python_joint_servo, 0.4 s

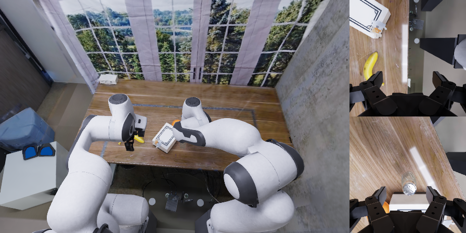R joints 3 1 23 -138 0 139 101, 438 -33 160, -1 1 -100, -87 50 1, 68. L joints 0 -39 0 -155 -1 112 45, 319 248 285, -6 -1 -100, -100 0 6, 85. Camera -91 20 1156, 55 3 -83, 6 -100 1
right.servo_j([0.054, 0.021, 0.406, -2.412, 0.001, 2.431, 1.762])
right.gripper.move(0.068)
left.servo_j([0.003, -0.688, -0.005, -2.700, -0.018, 1.955, 0.793])
left.gripper.move(0.085)

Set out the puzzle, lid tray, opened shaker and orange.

right.servo_j([0.071, 0.082, 0.409, -2.373, -0.048, 2.444, 1.846])
